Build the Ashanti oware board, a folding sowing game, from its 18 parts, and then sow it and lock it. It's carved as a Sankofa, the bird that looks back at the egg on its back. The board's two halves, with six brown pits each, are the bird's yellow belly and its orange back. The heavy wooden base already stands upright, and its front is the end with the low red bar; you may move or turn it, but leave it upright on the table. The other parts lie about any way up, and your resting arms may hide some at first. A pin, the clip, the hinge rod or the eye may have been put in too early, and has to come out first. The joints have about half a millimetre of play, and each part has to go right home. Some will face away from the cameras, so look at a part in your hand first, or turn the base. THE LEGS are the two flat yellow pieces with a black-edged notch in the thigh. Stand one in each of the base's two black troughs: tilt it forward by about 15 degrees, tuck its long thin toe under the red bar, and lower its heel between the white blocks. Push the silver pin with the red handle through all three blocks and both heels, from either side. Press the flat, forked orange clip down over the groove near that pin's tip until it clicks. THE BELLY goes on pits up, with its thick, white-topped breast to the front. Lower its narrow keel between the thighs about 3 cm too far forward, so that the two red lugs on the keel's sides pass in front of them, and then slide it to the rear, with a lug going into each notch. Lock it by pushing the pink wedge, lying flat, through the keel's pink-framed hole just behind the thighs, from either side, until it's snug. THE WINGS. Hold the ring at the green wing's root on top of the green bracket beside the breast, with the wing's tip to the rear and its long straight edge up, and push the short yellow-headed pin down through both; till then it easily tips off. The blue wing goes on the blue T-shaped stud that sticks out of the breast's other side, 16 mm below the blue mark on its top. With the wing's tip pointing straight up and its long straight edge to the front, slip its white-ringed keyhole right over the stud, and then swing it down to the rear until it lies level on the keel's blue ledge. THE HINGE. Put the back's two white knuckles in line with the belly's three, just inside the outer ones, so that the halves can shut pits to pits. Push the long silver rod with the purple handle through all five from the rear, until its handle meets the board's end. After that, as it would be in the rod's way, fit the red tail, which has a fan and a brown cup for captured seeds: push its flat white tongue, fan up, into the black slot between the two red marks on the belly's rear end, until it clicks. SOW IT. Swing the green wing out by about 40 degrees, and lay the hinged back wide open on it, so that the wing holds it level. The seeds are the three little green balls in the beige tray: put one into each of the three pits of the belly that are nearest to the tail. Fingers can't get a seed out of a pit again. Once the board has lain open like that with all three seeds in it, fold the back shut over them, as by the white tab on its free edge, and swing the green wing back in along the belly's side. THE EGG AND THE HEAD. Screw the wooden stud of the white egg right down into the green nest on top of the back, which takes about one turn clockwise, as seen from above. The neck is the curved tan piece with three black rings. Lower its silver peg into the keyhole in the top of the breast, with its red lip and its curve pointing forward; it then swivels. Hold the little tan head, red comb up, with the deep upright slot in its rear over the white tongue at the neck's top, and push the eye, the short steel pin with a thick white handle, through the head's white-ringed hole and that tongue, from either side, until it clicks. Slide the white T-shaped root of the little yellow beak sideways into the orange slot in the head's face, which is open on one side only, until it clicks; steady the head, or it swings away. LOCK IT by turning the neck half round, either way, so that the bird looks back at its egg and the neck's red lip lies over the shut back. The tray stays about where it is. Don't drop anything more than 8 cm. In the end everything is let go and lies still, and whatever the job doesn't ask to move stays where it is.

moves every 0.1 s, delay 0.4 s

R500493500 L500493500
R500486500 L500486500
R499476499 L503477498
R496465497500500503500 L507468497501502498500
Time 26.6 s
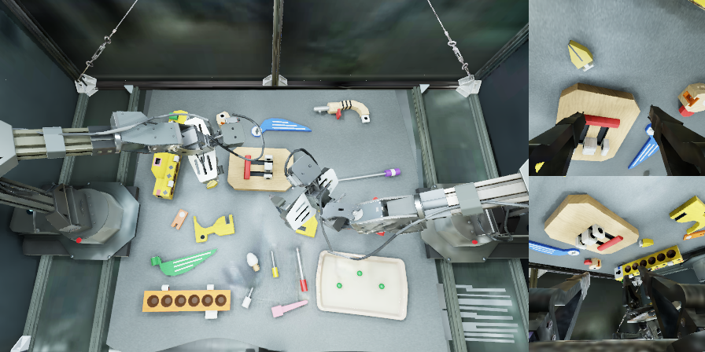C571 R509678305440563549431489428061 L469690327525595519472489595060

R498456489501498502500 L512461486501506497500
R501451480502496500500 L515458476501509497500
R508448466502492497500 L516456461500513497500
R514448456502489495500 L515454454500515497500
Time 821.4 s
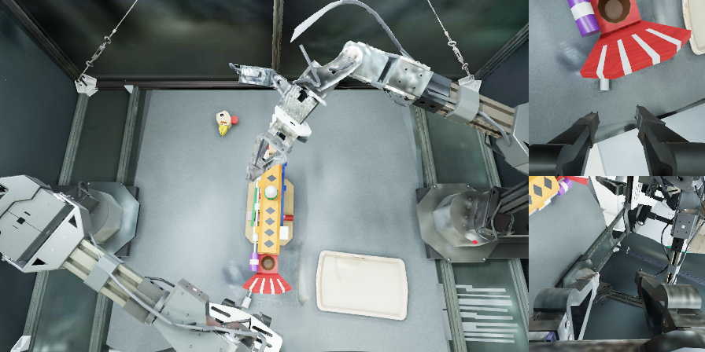C571 R494622293436554445481420444040 L492677236508599509592496462033

R487519527518498499500 L492531504501500503500
R490515521514499499500 L493525503
R491516523514500499500 L492520504
R489518526515499499500 L492518504
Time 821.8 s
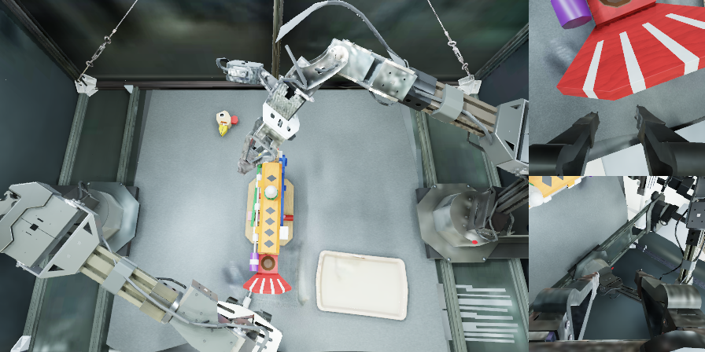C571 R490628299438564455482432429040 L492688236507599508592497460033

R489518526514500498500 L492517504
R489519528514500498500 L493514504
R489521530515500498500 L493512503
R489523532515500498500 L493511503
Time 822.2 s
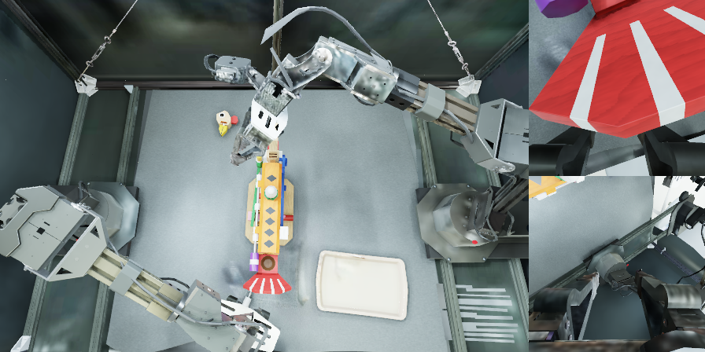C571 R486634308439572466483447417040 L491695237505599509592499460033

R490523533514500498500 L493508503
R491523534513501498500 L494506503
R492524536513501498500 L494505503
R494524537512501499500 L495504503
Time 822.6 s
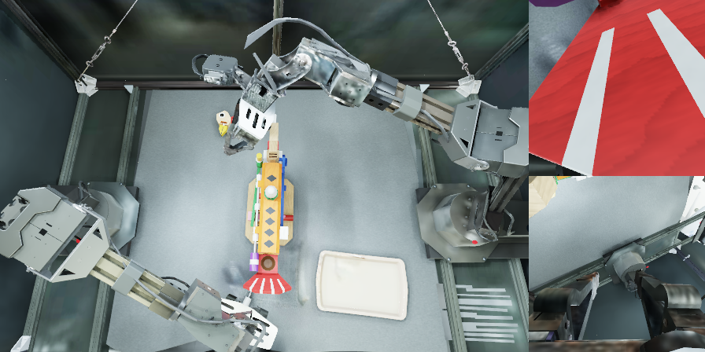C571 R481643317442578478483462409040 L490699237505600508592499460033

R495526537511501498500 L495503502
R496525537510502498500 L495503503
R498527537509502498500 L496502502
R499526536508502499500 L498501501
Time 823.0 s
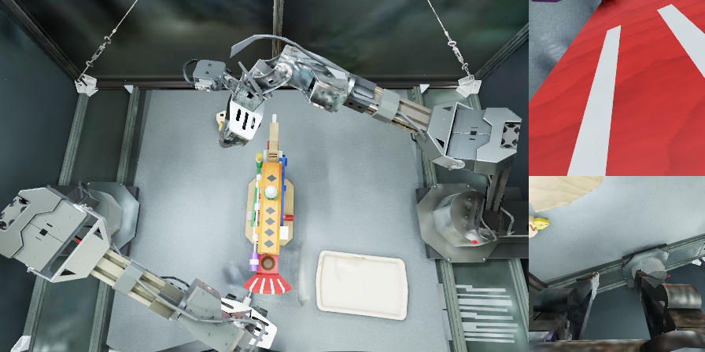C571 R478653326445583488485476404040 L490699237505600508592499460033

R500528535508502498500
R502529534507502498500
R504531533506502498500
R505530533506502498500
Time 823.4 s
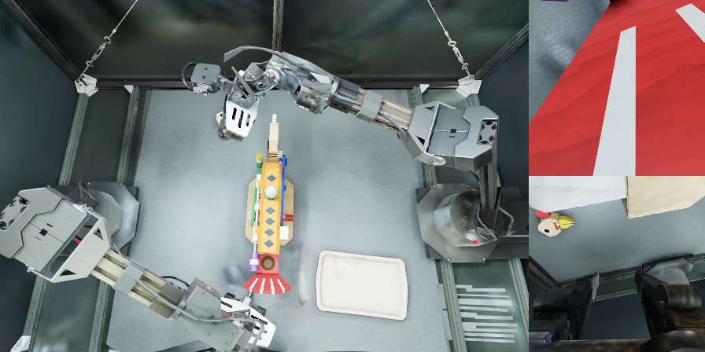C571 R476664336447585497485487402040 L489700238504599509592500461033

R508533532505502498500
R509534531504502498500
R509529528503502498500
R511530526502502498500
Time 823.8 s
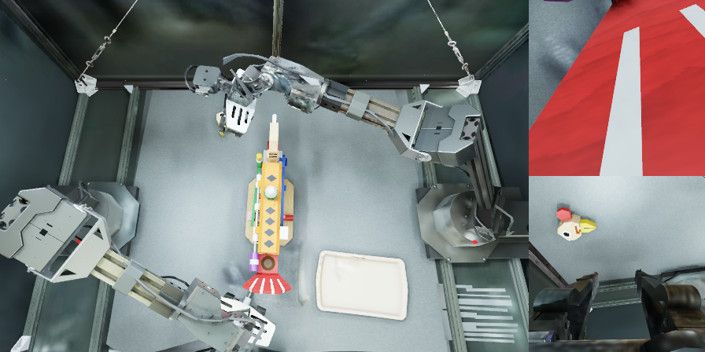C571 R475674346448586503485494401040 L489700238504599510592500461033

R511527524502502499500
R510521520501503499500
R510517519501503499500
R510515516
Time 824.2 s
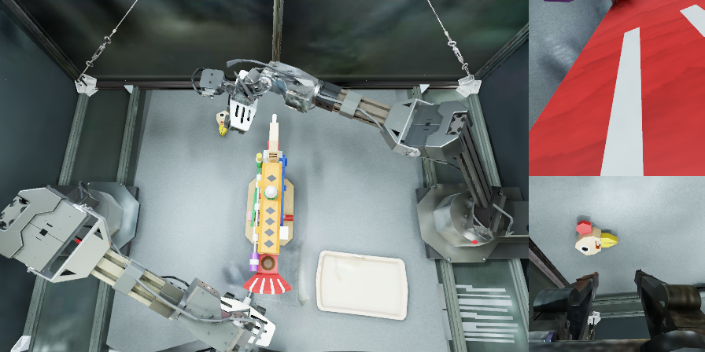C571 R477687355450586507485499401040 L489700238504599510592500461033

R510514514
R509510511
R508507510500503500500
R508506510501503500500
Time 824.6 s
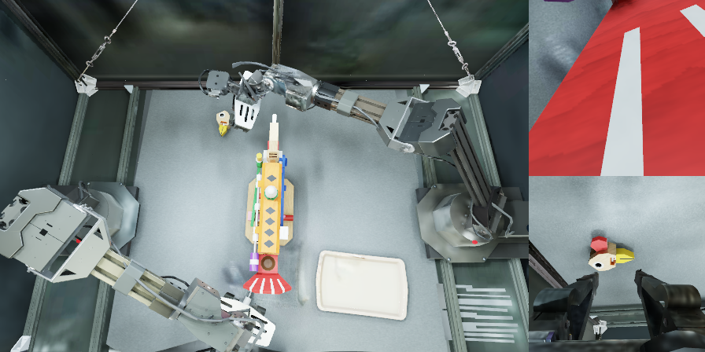C571 R479693359451587508484500401040 L489700238504599510592500461033

R508506510
R508506510
R508503509
R508504508
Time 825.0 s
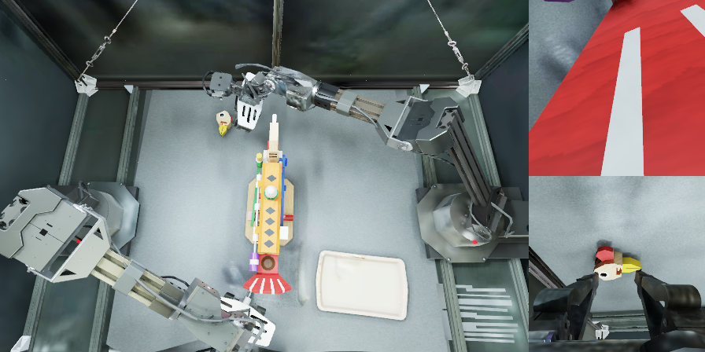C571 R480697361451586509483501401040 L489700238504599510592500461033

R508505509
R507504508
R507502508500503499500
R506500506
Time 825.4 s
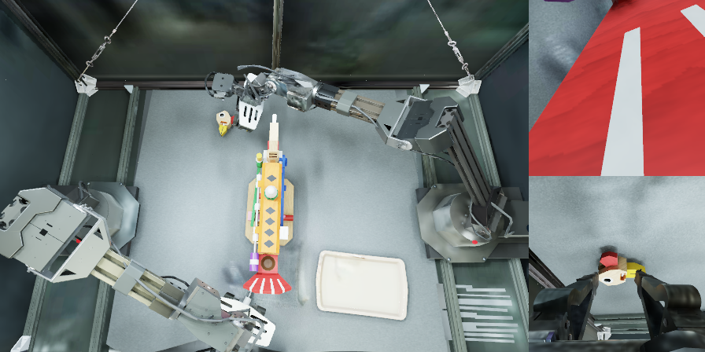C571 R480699362451586509483501401040 L489700238504599510592500461033

R506499506
R505498505
R505498505
R504497504
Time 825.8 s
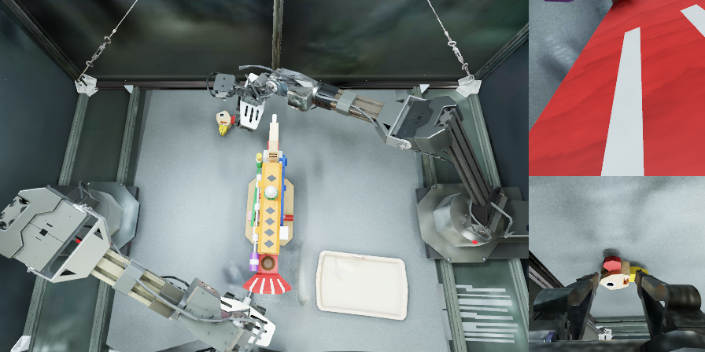C571 R481700363451587509483501401040 L489700238504599510592500461033

R504498503
R502495502
R500495501
R499494500
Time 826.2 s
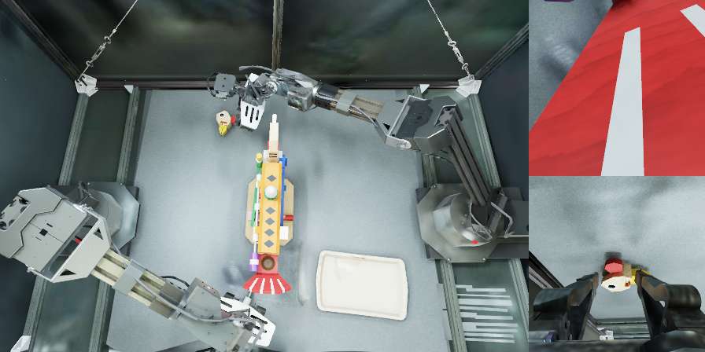C571 R482701364452587510482501402040 L489700238504599510592500461033

R499494500
R499495500
R499497500
R499498500
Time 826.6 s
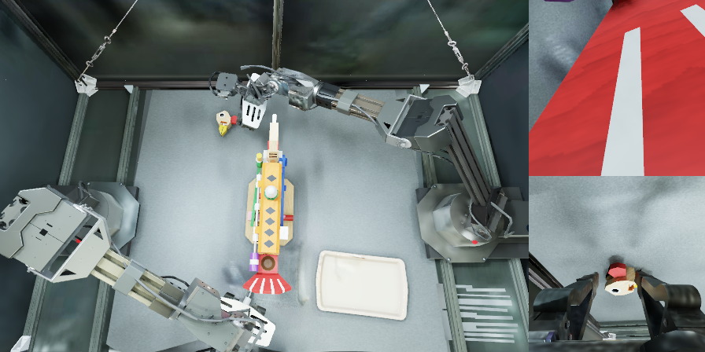C571 R483701364452587510481501402040 L489700238504599510592500461033

hold
hold
hold
hold
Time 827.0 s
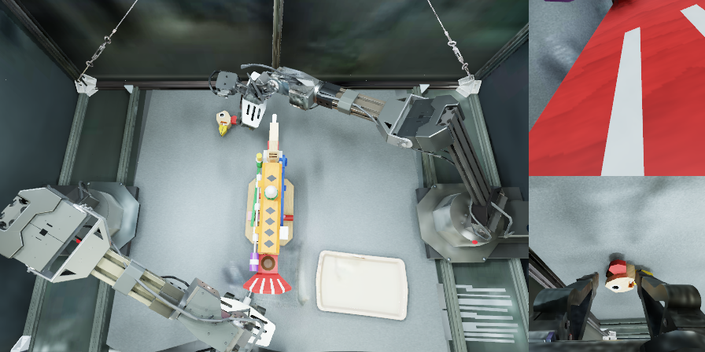C571 R483700364452587510481501402040 L489700238504599510592500461033

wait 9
L499505500
L499511501
L498515502
L498516503
L498513502
L498511502
L499511502
L499510502
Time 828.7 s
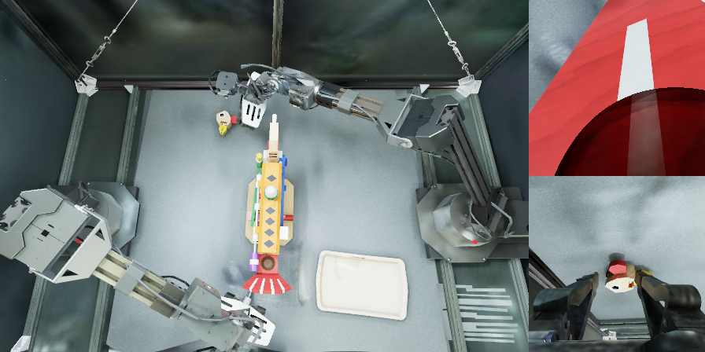C571 R483700364452587510481501402040 L489703238505600509592499460033

L499510502
L499510503
L499510503
L499507503
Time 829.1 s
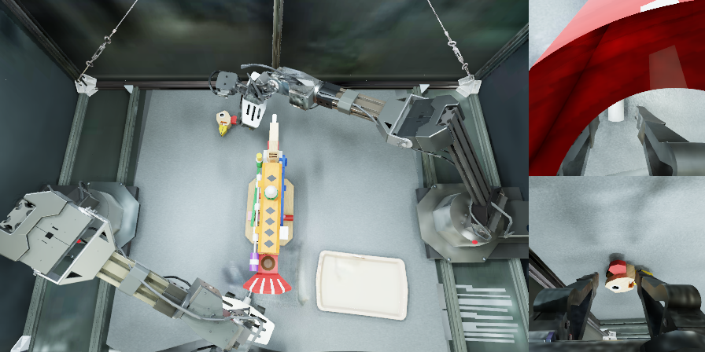C571 R483700364452587510481501402040 L489706238505600509592499460033

L499505503
L499504503
L499503503
L499502503
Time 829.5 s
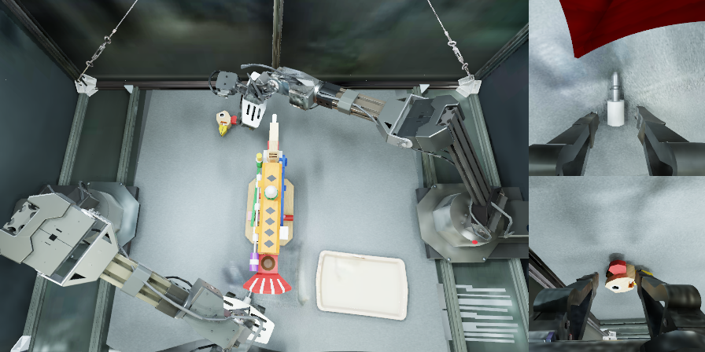C571 R483700364452587510481501402040 L489708238505600509592499460033

L500502502
hold
hold
hold
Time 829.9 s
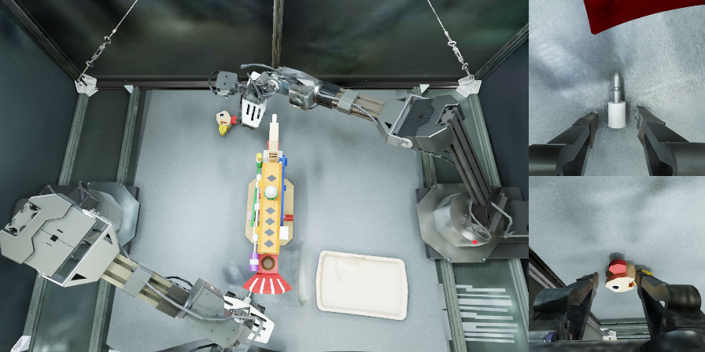C571 R482700364452587510481501402040 L488708238504599509592500460033

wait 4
L500499500499500500466
L500499500499500500466
L500500500499500500480
L500500500500500500485
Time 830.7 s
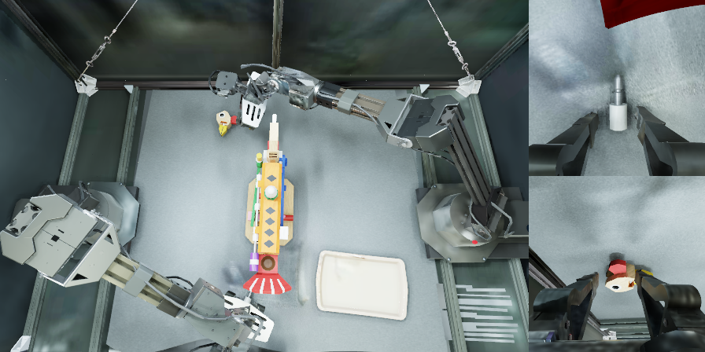C571 R482700364452587510481501402040 L488709239504599509592500460027

L500500500500500500485
L500499500500500500485
L500495500
L500490500
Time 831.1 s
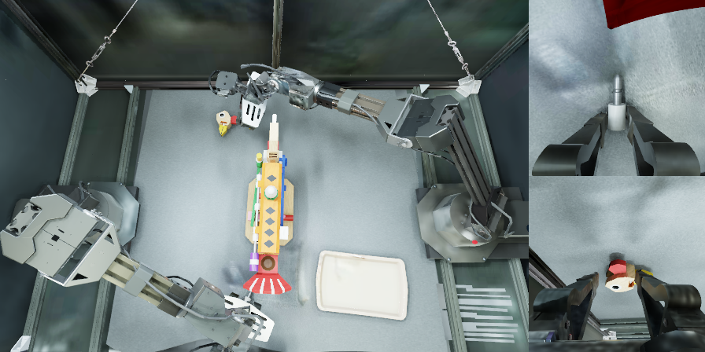C571 R482700364452587510481501402040 L488709239503600509592501461015

L500485500
L502480498
L504477497
L506476496498501497490
L505481496498501497490
L506486497499500497490
L505489496
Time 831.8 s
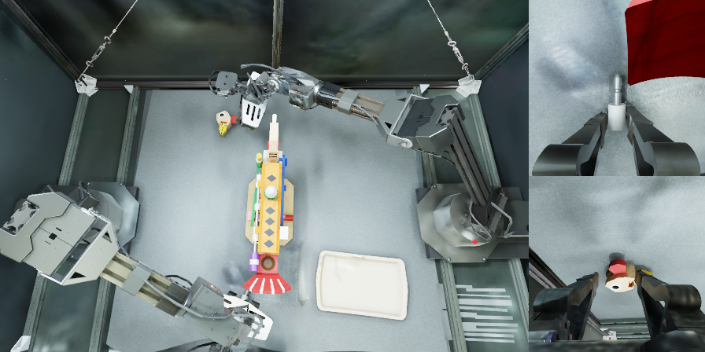C571 R482700364452587510481501402040 L487706240501599511592503461015

L506490496
L506490495
L505490495
L504492497
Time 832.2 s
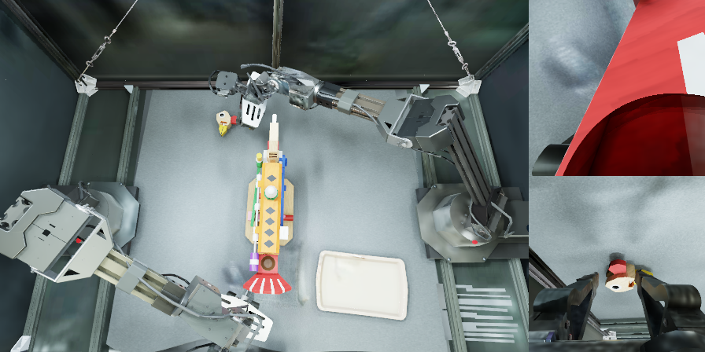C571 R482700364452587510481501402040 L487704240502599510592502461015

L502495498
L501498498
hold
hold
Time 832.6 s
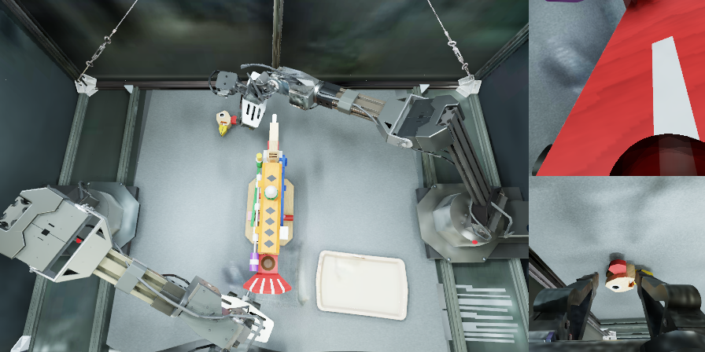C571 R482700364452587510481501402040 L488702239503599510592501461015

hold
R497505500
R494510501
R493515501
R494521499
R495520498
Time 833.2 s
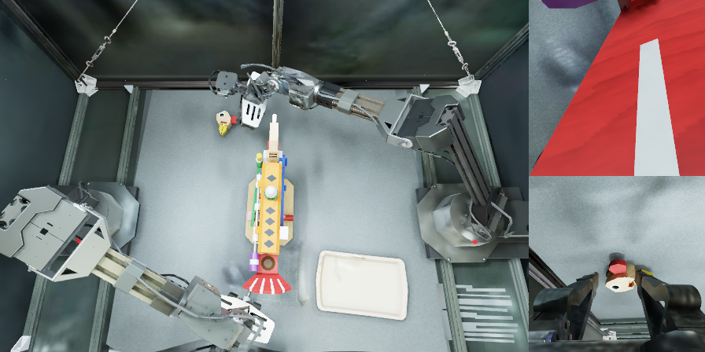C571 R482700365452587511481501402040 L488701239504599510592500461015

R496518497
R496517497
R496517496
R496518495
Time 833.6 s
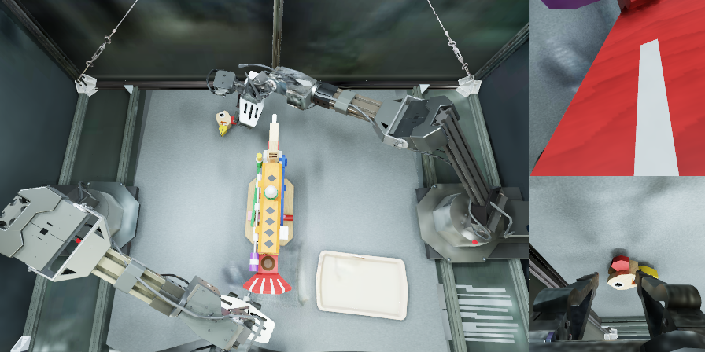C571 R480701366451586511481502402040 L488701239504599510592500461015

R495519495
R496516495
R497515494
R499513494
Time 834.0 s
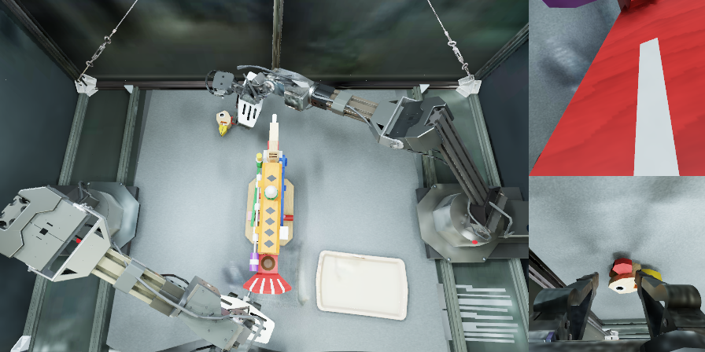C571 R479703367451586512480502402040 L488701239504599510592500461015

R499512494
R499512494
R500512495
R499509495
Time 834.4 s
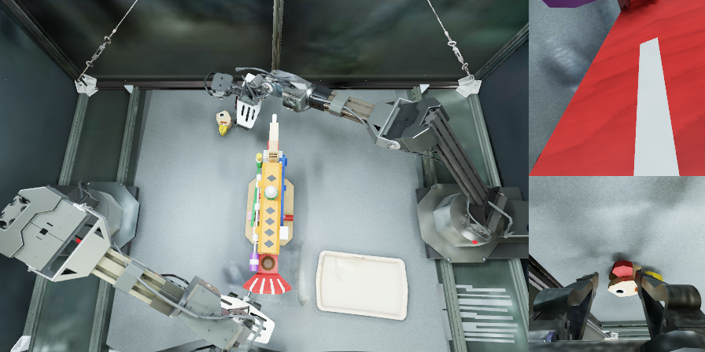C571 R478705367451586512480502402040 L488701239504599510592500461015

R499505497
R500503498
hold
hold
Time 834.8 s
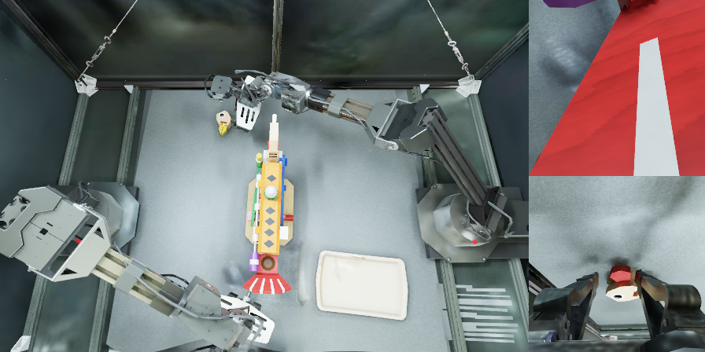C571 R478707366452587511481501402040 L488701239504599510592500461015

hold
R501501501499501500460
R501501501499501500460
R501500501500500501474
R500499501500500501477
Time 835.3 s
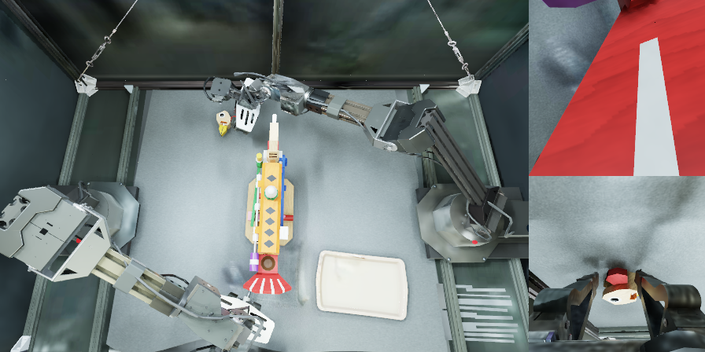C571 R478708365452587510481501402034 L488701239504599510592500461015

R501500501500500500477
R502500501500500500477
R502496501
R501491501
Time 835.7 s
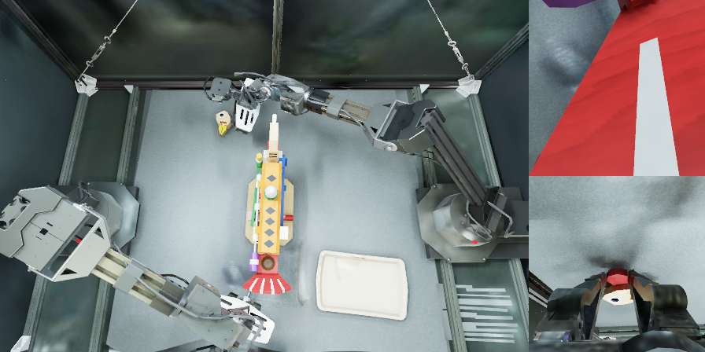C571 R478707365451587510480501402024 L488701239504599509592500461015

R501485500
R501481500
R499476501
R498472503
R496473503
R496477504502501503490
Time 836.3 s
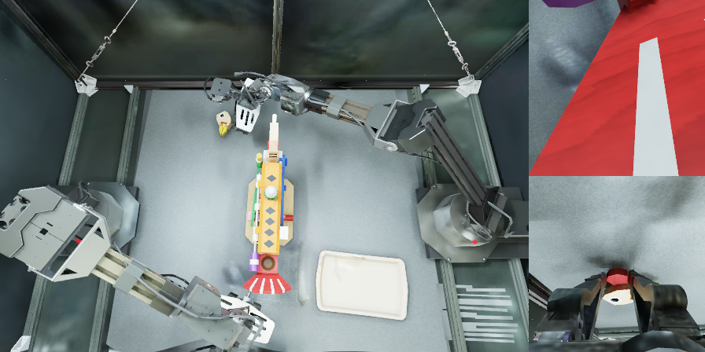C571 R479707364453588509481500402024 L488701239504599509592500461015

R496481503
R496482503
R496482503
R496482503
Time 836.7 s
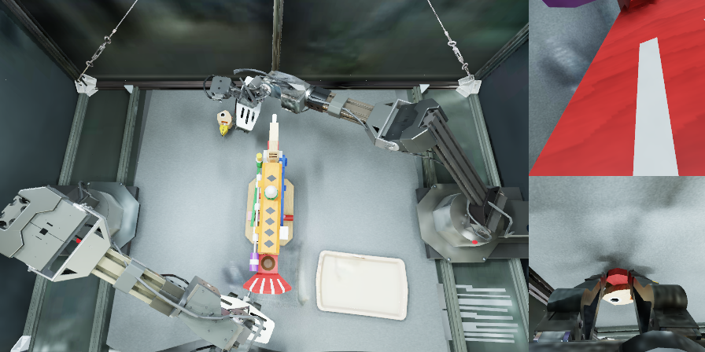C571 R479705364453588509481500402024 L488701239504599509592500461015

R497486502
R498492501
R499497501
hold
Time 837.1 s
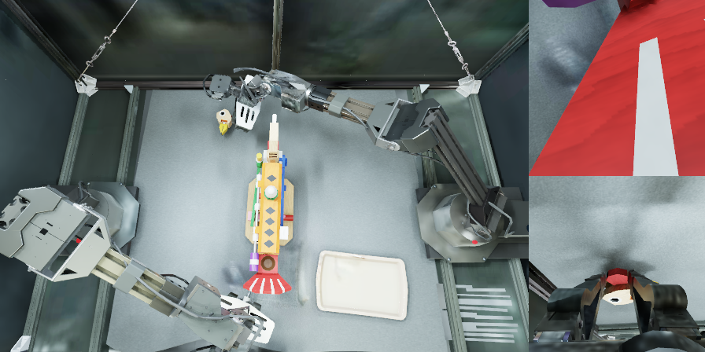C571 R478702365452587510481500402024 L488701239504599509592500461015

hold
hold
hold
R499492500 L503495498
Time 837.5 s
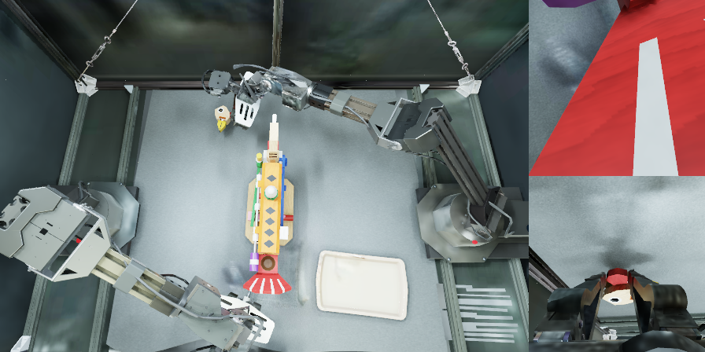C571 R478700365451587511480501402024 L488701239504599509592500461015

R499486500 L505490496
R497474501499502502490 L509482493
R496465501499504504490 L511476491500501500490
R497455502498506506490 L513467489500501499490
R497448502497508507490 L514461487500502498490
R498440503495509509490 L513451488500503497490
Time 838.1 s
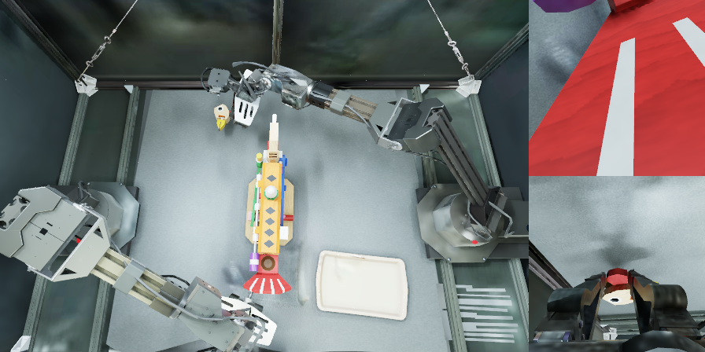C571 R478697365451587510480500402024 L490698238505599509592499462015

R500437502494510509490 L512445490500503497490
R502436501493512510490 L509440493500504495490
R504436499493512511490 L506437496499504494490
R505436497492512512490 L502435500499504493490
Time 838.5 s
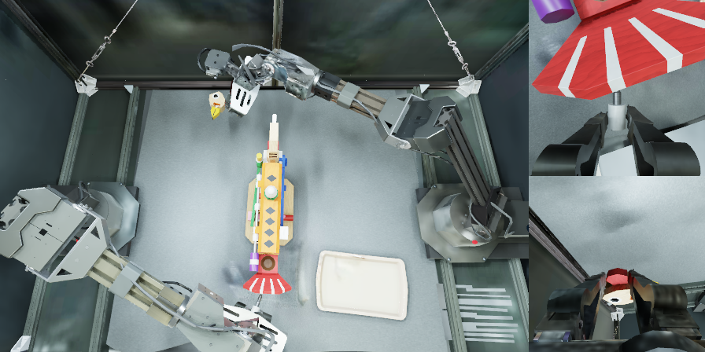C571 R476679365445583512471495405024 L495683234508599508592496461015

R507437497491512512490 L499434503499504493490
R509439496490513511490 L496435509500504492490
R511439495489513512490 L494436513501504491490
R512443492488512512490 L492439518502505490490
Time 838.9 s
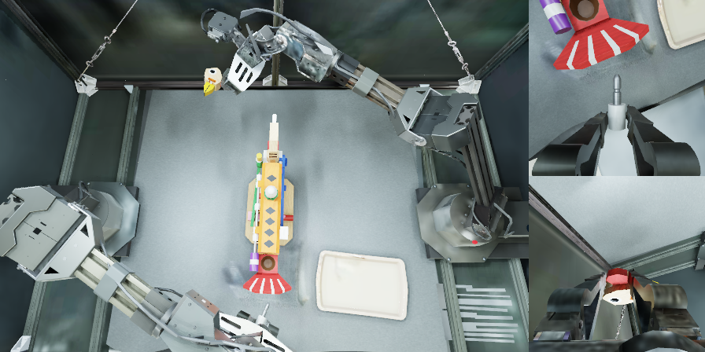C571 R477657365437576514458481411024 L498662232514599507590490458015

R512444492487512512490 L490441523503505490490
R513449491486512511490 L489444530505505490490
R514454492485511510490 L488448535507505490490
R514458491485510510490 L488456543511505490490
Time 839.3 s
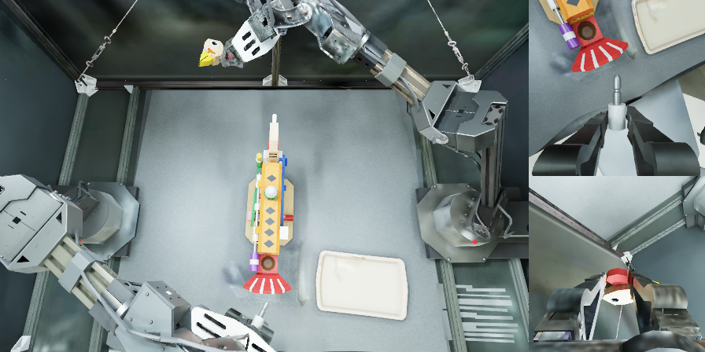C571 R481634364429568516448462424024 L496640236524597506587481454015

R514459490485510510490 L489462549514504491490
R513466492486509508490 L492478551517503494490
R511474491486508507490 L496491549518502497490
R508481494488506505490 L499499542517501499490
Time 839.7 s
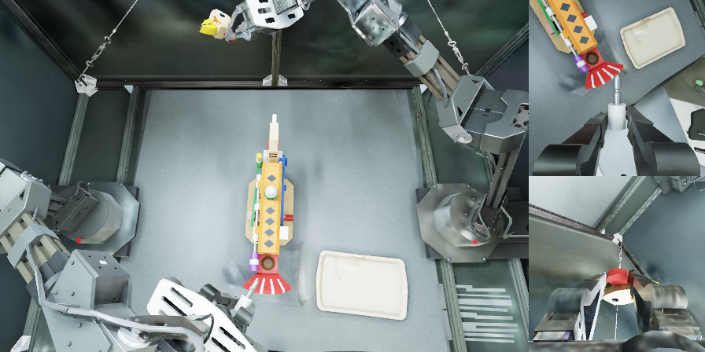C571 R487613360421560515444440444024 L491618248539591512579473444015

R509483493487506505490 L501505541518502501490
R509483493485506506490 L502508543521502502490
R507488494489505504490 L502509534517501503490
R507491495487505503490 L503512533517501504490
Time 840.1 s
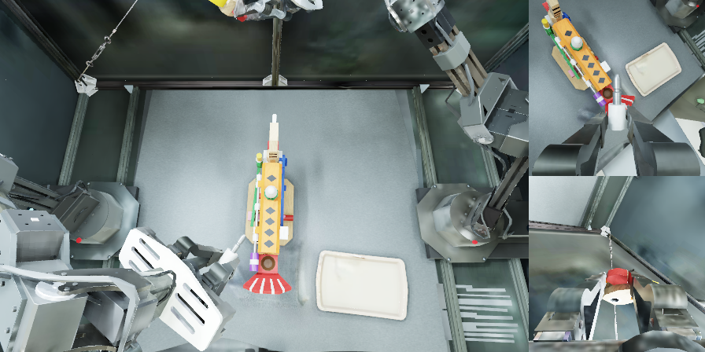C571 R492600356417554514445426461024 L488612264545585526575480437015

R507492494484506503490 L504515537520502505490
R508490493481507504490 L504518541523503507490
R510487492481507505490 L504519542524503508490
R509490493480506505490 L504521539524503509490
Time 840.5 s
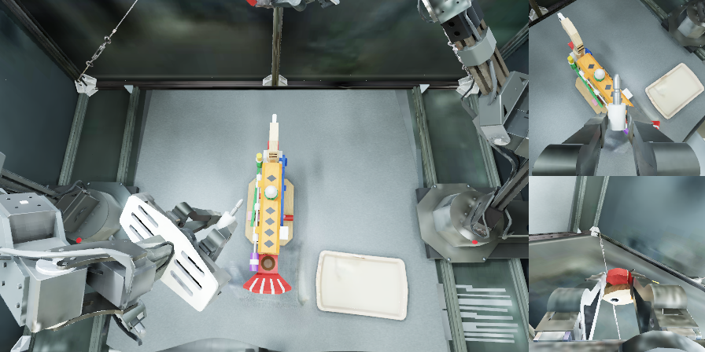C571 R496592354414549514449418475024 L487612274545581538573492432015

R507495494480506504490 L503521537524503510490
R502505498486503501490 L503517525516502508490
R500508500487503500490 L503516523515502508490
R499509500487503499490 L503515522515502509490
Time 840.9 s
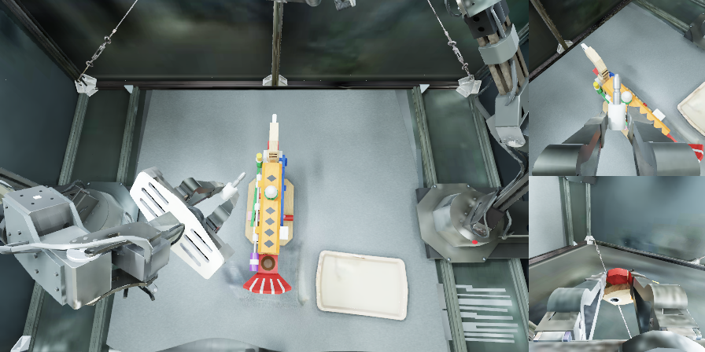C571 R500583349411544511456410500024 L487616287542572556569514429015

R499509499487503499490 L503516521515502509490
R497512501491501499490 L503513516511501507490
R496513502492501498490 L503512514509501506490
R496514504492501498490 L502512513509501507490
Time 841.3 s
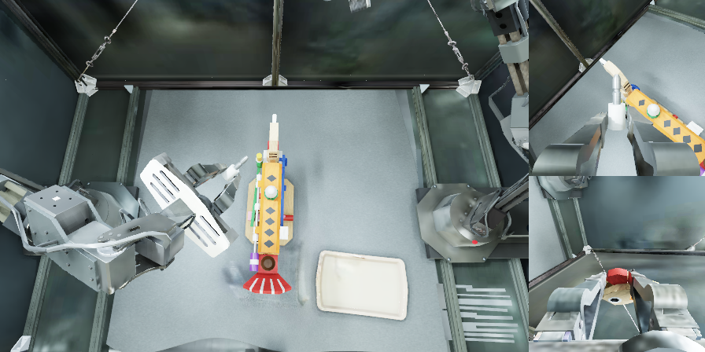C571 R503579347409542508460410518024 L487620295539564566565531431015

R496514504492501498490 L502512513509501507490
R496513504493501498490 L502511512509501506490
R495515504493501498490 L502511511508501506490
R495515504493501498490 L502511511508501506490
